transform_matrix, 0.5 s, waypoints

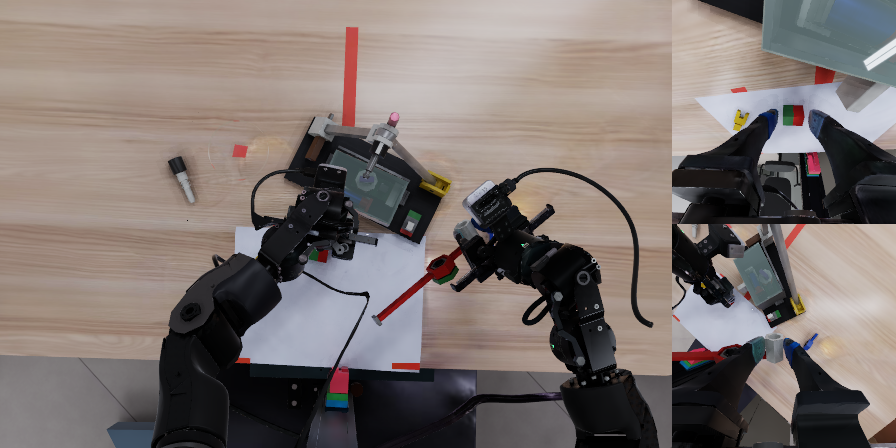R 297 -155 166, 31 44 -84, 65 -74 -14, 22. L 273 46 27, -16 3 -99, -15 -99 0, 38. Camera 222 20 1209, 7 0 -100, 4 -100 0
right matrix: 0.690 0.653 0.313 0.297 0.505 -0.744 0.437 -0.155 0.518 -0.144 -0.843 0.166; gripper: 0.022
left matrix: 0.975 -0.152 -0.164 0.273 -0.150 -0.988 0.028 0.046 -0.166 -0.003 -0.986 0.027; gripper: 0.038

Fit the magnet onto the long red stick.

right matrix: 0.690 0.653 0.313 0.296 0.506 -0.744 0.437 -0.155 0.518 -0.144 -0.843 0.166; gripper: 0.000
left matrix: 0.975 -0.145 -0.170 0.268 -0.143 -0.989 0.022 0.047 -0.172 0.003 -0.985 0.012; gripper: 0.033
